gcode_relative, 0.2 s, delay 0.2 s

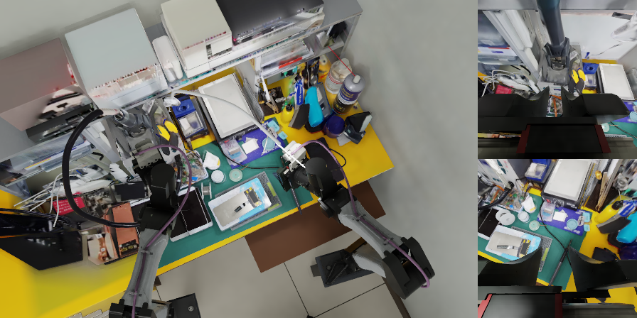R 325 -162 123, 74 46 -49, 49 -87 -6, 59. L 432 214 252, 92 22 -32, 22 -97 -3, 25. Camera 22 52 1463, 26 -7 -96, -27 -96 -1

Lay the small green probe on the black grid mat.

T1 G91 G1 X22.6 Y-8.4 Z6.1 A-1.6 B1.4 C-1.7 S60.4
T2 G91 G1 X8.9 Y-5.8 Z-2.8 A-0.1 B-0.2 C1.1 S24.0
